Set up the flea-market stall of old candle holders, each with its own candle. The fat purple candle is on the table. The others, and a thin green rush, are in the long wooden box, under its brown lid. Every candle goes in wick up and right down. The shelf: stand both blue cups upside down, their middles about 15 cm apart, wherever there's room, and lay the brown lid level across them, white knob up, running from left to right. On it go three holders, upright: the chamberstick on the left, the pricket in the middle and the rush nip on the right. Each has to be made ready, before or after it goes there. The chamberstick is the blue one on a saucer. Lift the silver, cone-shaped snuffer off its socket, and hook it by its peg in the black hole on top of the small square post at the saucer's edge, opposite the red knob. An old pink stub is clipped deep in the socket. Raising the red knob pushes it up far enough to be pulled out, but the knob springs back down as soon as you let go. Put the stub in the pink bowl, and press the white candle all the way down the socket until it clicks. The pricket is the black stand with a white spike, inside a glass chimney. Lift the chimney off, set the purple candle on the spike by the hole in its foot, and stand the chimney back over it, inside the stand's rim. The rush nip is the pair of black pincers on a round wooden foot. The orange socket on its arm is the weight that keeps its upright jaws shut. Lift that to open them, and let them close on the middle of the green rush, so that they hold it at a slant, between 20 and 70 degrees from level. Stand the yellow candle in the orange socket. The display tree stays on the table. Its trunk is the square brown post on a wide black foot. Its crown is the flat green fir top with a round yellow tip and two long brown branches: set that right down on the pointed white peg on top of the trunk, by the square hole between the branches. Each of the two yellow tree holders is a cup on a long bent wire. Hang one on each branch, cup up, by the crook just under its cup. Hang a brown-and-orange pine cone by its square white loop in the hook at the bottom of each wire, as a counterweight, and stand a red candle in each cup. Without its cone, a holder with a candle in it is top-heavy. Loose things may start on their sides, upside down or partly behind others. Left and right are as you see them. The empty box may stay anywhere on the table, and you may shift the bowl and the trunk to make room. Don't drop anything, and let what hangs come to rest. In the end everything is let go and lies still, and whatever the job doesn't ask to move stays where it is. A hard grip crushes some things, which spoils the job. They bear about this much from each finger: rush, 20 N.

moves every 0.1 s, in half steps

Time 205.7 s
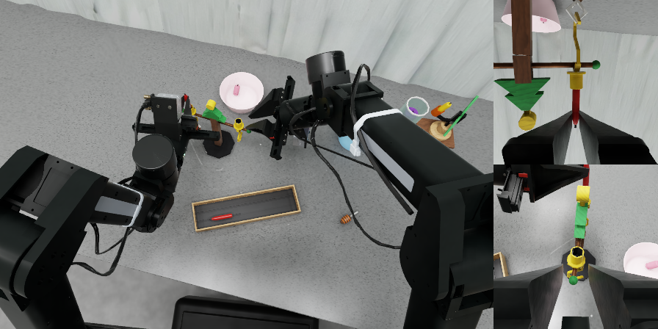C569 R501643329426564518522499597025 L469638340515514598401506514008

L500518500
L500516500
L500512500
L500512500
L500510500
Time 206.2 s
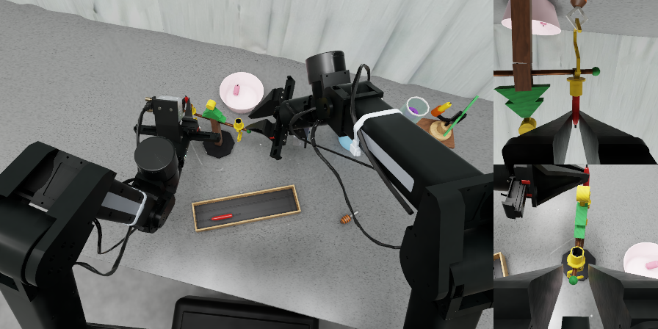C569 R501643329426564518522499597025 L469640341515514598401506514008

L498508499
L499506497
L500508500
L500506500
L500506500
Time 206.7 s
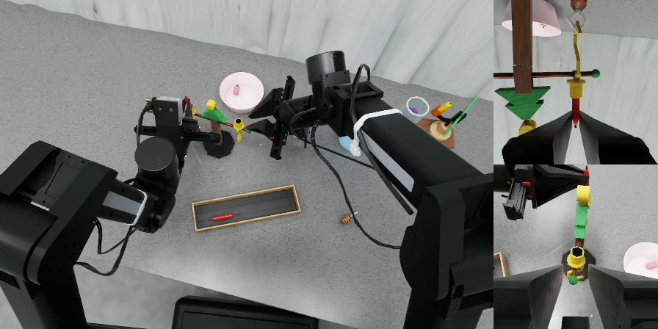C569 R501643329426564518522499597025 L469641340515514598401506514008

hold
hold
hold
hold
L500500500500500500514
L500500500500500500510
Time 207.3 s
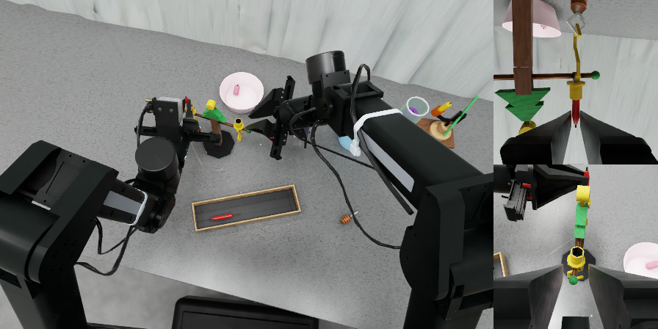C569 R501643329426564518522499597025 L469641340515514598401506514014

L500498500500500500506
hold
R517498494 L498498487
R536498491 L496498475
R563516479504498489500 L495492469
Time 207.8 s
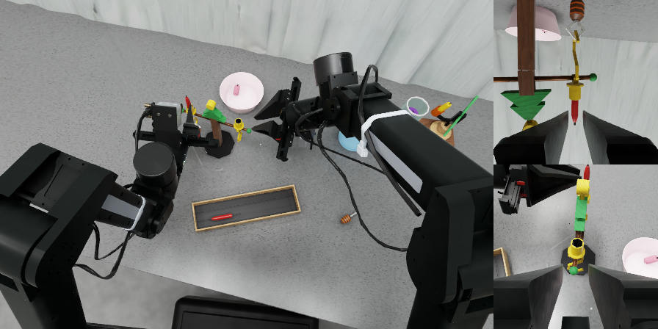C569 R506643328426565519523498597025 L469642337516516598401506515018

R581534469511494477500 L495486469
R597554453518484453500 L496486484
R608564445521474436500 L499488495
R610566435517462427500 L498494499
R612566427511456425500 L499494502
